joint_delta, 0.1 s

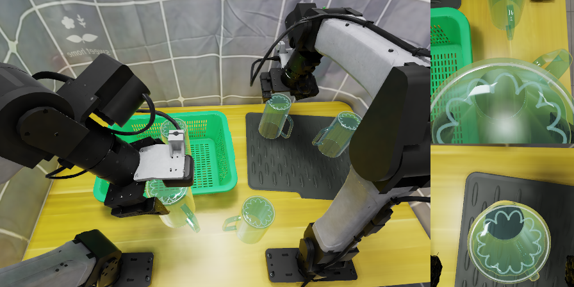R joints 4 101 91 -62 1 1, 397 -204 168, 31 0 -95, 5 -100 1, 93. L joints -37 55 66 -84 22 50, 96 80 225, -1 -46 -89, -100 2 0, 71. Camera -67 3 592, 59 -3 -81, -3 -100 2

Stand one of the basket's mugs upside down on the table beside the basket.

R488504511503488491501 L415483442558493449494
